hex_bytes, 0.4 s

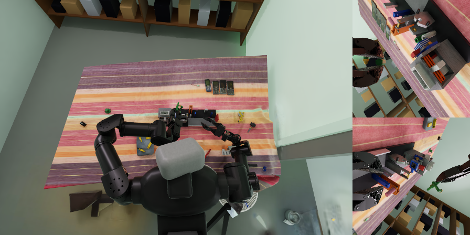R 178 1191 342, -81 17 56, 43 -49 76, 29. L -16 1070 383, 6 56 83, -80 -47 38, 15. Camera 1286, -1 96 30, 100 2 0

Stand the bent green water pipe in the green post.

800800800800800800B1A7C58388397D989B6D7FFF
